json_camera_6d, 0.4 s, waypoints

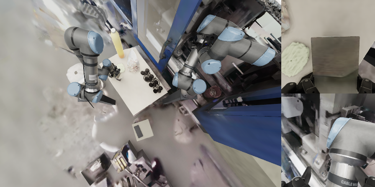R 392 -346 737, 19 -72 67, 98 14 -13, 88. L -308 -231 1328, 0 16 99, -43 89 -15, 71. Camera 2188, 0 -17 -99
{"right": {"position": [0.392, -0.346, 0.737], "rotation": [-0.002, -0.685, -0.729, 0.981, 0.139, -0.133], "gripper": 0.088}, "left": {"position": [-0.308, -0.231, 1.328], "rotation": [0.901, 0.428, -0.069, -0.433, 0.889, -0.147], "gripper": 0.071}}

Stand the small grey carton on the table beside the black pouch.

{"right": {"position": [0.392, -0.346, 0.737], "rotation": [-0.002, -0.685, -0.729, 0.981, 0.139, -0.133], "gripper": 0.088}, "left": {"position": [-0.309, -0.230, 1.331], "rotation": [0.902, 0.427, -0.069, -0.433, 0.889, -0.150], "gripper": 0.031}}
